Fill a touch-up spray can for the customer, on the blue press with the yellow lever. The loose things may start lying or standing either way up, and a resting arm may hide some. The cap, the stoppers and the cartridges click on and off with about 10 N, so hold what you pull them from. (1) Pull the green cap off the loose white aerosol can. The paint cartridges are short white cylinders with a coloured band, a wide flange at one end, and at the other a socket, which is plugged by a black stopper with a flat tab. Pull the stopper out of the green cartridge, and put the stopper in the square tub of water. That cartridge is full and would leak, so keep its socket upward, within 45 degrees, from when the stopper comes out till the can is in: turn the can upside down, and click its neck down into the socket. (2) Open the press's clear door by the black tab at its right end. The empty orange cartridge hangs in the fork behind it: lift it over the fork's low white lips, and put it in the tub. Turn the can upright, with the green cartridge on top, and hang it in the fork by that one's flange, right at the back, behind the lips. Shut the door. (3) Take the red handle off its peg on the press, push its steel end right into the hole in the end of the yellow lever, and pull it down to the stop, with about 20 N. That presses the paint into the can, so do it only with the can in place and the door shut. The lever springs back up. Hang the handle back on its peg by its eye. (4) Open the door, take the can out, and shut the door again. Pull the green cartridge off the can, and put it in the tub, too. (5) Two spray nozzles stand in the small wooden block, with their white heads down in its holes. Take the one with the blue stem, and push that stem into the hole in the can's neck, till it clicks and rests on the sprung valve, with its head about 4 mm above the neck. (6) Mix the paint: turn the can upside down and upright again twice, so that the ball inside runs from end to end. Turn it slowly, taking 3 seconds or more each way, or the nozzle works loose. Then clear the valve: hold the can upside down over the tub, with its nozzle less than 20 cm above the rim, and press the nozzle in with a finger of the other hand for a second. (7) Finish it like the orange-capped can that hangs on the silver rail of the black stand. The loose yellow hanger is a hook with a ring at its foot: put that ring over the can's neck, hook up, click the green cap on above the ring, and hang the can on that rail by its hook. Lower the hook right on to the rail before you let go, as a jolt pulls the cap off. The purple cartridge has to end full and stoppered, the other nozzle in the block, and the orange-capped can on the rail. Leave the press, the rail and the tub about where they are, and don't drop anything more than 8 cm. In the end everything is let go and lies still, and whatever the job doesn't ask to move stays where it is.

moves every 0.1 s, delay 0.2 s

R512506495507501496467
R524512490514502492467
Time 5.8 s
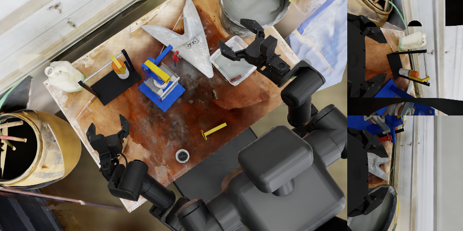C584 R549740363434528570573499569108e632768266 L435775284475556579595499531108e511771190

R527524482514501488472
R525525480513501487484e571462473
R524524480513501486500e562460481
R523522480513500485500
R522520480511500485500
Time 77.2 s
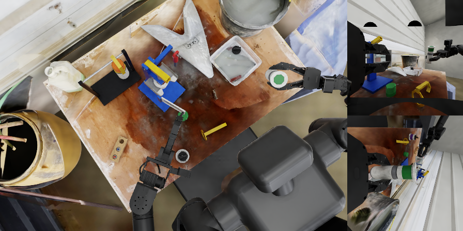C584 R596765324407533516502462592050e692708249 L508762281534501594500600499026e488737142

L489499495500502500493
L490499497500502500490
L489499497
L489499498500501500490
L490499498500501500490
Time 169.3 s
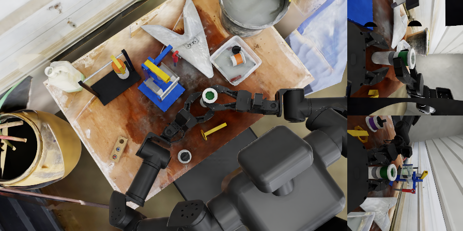C584 R533773304403518517517500599045e678735285 L541793306565534568572499431073e467746188

L503501500500501499460
L502500499500500499460
L503499499501500499460
L503499499501500499460
L503499499500500499460
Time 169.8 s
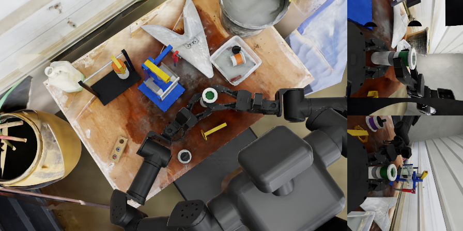C584 R533773304403518517517500599045e678735285 L542794307566534567572499430050e468747189

L503499499
L503499499
L503499499
L503499499
L502499499
L502499499
L502499499
L502499499
L502499499
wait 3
R500494500
R500488500
R499483500
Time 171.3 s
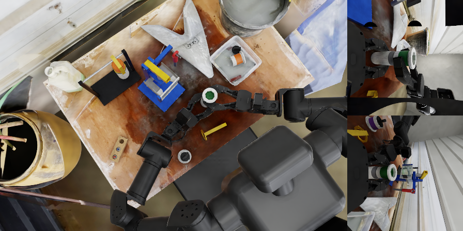C584 R533773304403518517517500599045e678735285 L542794307566533568572499431050e468747189

R499479500 L499503500
R498482500 L498505500
L498501501
R501504501 L498500501
R501504501 L498500501
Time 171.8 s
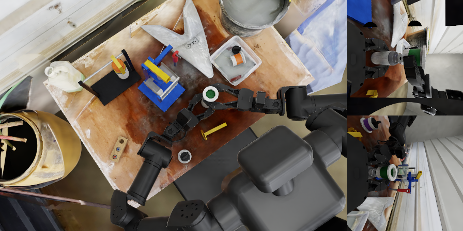C584 R533766304403517517517500599046e679732288 L543794306566533567572498430050e468747189

R501504501 L498500502
R501504500 L498499501
R501503500 L499500501
R501503500
R501503500
R501503501
R501503501
R500502501
R500502500
R500502500
hold
R500502501
R500502501
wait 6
R495492510500501497490 L499500500500500500526
R489483521501502494490 L499500500500500500526
R485472526503501495490 L500500500500500500522
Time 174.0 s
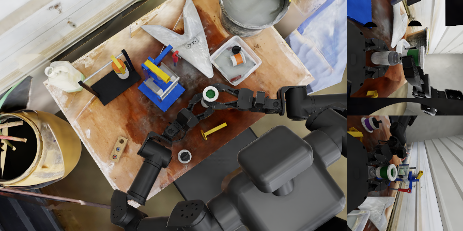C584 R533767305404520517518500598045e678732289 L543794307566533568572499431050e468747189

R487480530503501494490 L501500500500500500510
R490488536503501492490 L501500499
R490491538503502491490 L501500499
R493490525504501496490
R497494525504501495490 L499498497
